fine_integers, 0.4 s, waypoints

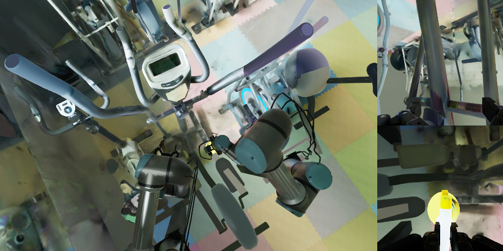R 346 -131 781, 0 0 -100, 99 -13 0, 16. L 510 121 903, 74 -65 -19, 67 74 4, 88. Camera 357 71 2074, 16 -10 -98, -52 -85 0
34632,-13067,78074,-23586,-20739,-30,1605,51031,12109,90340,6637,16589,-4983,8752

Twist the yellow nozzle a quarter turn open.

38037,-19446,84300,-18362,-25472,-34,12,41348,-778,87136,8313,14771,-7860,8716
